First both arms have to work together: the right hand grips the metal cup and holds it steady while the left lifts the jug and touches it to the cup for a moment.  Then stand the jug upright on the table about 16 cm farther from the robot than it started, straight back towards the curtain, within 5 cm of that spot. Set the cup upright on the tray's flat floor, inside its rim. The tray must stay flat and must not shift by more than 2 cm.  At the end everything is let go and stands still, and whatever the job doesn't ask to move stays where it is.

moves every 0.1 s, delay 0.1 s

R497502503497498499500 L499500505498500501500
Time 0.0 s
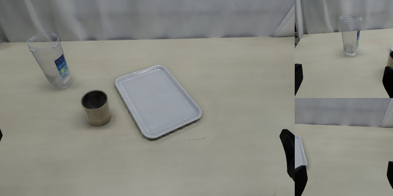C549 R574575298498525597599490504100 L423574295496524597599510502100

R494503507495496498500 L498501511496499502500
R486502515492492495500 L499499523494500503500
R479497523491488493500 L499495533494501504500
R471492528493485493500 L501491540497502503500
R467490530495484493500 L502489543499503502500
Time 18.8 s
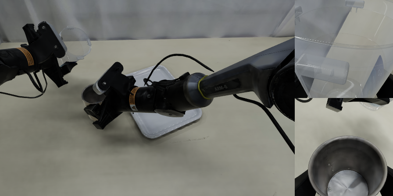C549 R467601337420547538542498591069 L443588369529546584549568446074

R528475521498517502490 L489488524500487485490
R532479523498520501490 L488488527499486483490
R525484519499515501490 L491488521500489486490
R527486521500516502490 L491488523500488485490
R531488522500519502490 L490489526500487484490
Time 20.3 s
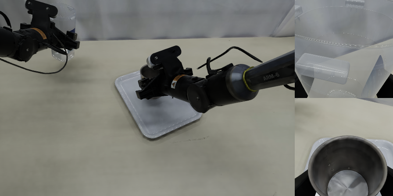C549 R504603357455553572584499554069 L433589396508541591596521482074

R501511507503500504490 L492499531501488483490
R499504507503501504490 L493501531501491487490
R499500506503501504490 L494501528502494491490
R499498507503501503490 L495499523502496493490
R499496506503501503490 L495498516502497496490
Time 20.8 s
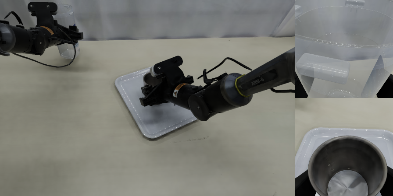C549 R505609358454552572584499554069 L430595407503542591600503496074

R499496506503501503490 L496497512503498497490
R499496506502501503490 L497496509503499499490
R499496505502501503490 L497494508504499499490
R500496505502501503490 L497492507504499499490
R500496505502501503490 L497495506503499499490
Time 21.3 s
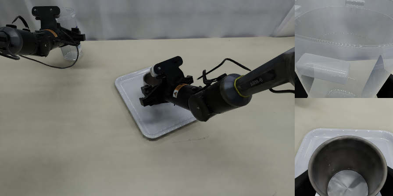C549 R505609358454552572584499554069 L430599411503542591600501497074

R500496505502501502490 L497497505
R500496505502501502490 L497500503
R500496505502501502490 L497499502
R499496505502502503490 L497499502
R499496505502502503490 L497499501
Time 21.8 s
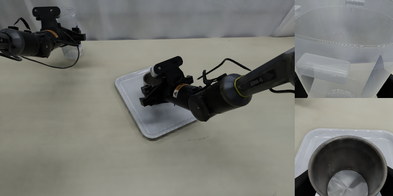C549 R505609358454552572584499554069 L430599412503540592600500497074

R499496505502501503490 L497499501
R499496505502501503490 L497499501
R499496505502501503490 L497499501
R500496505502501502490 L497499501
R500496505502501502490 L497499501
R499496505502501502490 L497499501
R499496505502501503490 L498499500
R499496505502501503490 L498499500
R500496505502501503490 L498499500
R499496505502501502490
R499496505502501502490 L498499500
R499496505502501502490 L498499500
R499496505502501503490 L498499500
R499496505502501503490
R500496505501501502490
R500496504
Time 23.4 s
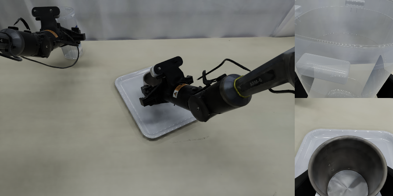C549 R505609358454551572584499554069 L429599412502540592600500498074

R500496504
R500496504
R500496504
R500497504 L500502500
R500498504 L500505500
R499498504502501502532 L500505500500500500527
R499498503502501502532 L500504500500500500527
R499498503501501501526 L501504500500500500522
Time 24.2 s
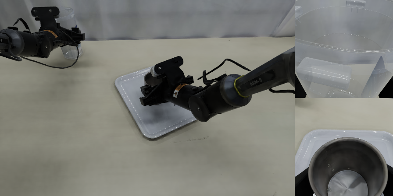C549 R505609358454551573584500554084 L429599412502540592600500498086

R499500502500501501506 L502503500
L502502500
L502502500
L503502500
R503498496 L503500494
R506495491 L502497488
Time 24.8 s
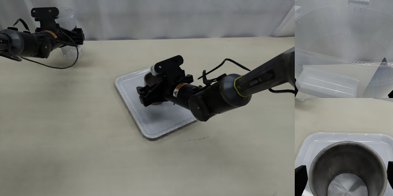C549 R505608359454550573584500554099 L429600412502540592600500498099

R511488481 L502492476
R515481475 L502484469
R518473470 L501476463
R520469467 L501472460
R518469469 L501472462
